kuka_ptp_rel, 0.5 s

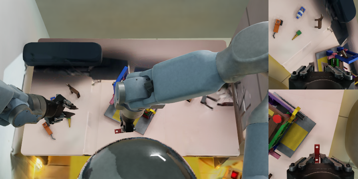R joints 37 73 -102 97 -108 37 15, 389 4 103, -1 18 -98, -100 -3 0, 14. L joints -66 -72 149 -108 150 14 13, 447 155 174, 25 -44 -86, 64 -59 48, 21. Camera 5 8 1215, 43 -5 -90, -11 -99 0

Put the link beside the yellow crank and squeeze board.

R: PTP_REL {A1 3.77, A2 -2.17, A3 -0.23, A4 -0.33, A5 23.10, A6 2.81, A7 -14.14}
R: GRIP(0.0)
L: GRIP(21.8)
